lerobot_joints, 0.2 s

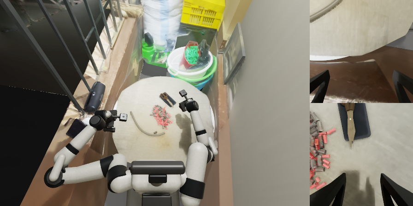R joints -12 24 -8 -110 -16 74 -50, 547 -212 111, 43 25 -87, 50 -87 0, 47. L joints 37 91 67 -148 21 38 -89, 337 254 222, 0 -17 -99, -100 0 0, 86. Camera -117 27 1242, 52 -2 -86, 0 -100 3
{"right_j1.pos": -12.3, "right_j2.pos": 24.2, "right_j3.pos": -8.3, "right_j4.pos": -110.5, "right_j5.pos": -15.6, "right_j6.pos": 74.2, "right_j7.pos": -49.7, "right_grip.pos": 52, "left_j1.pos": 37.0, "left_j2.pos": 90.8, "left_j3.pos": 66.9, "left_j4.pos": -148.1, "left_j5.pos": 20.9, "left_j6.pos": 37.8, "left_j7.pos": -88.6, "left_grip.pos": 95}

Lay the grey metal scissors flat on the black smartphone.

{"done": true}
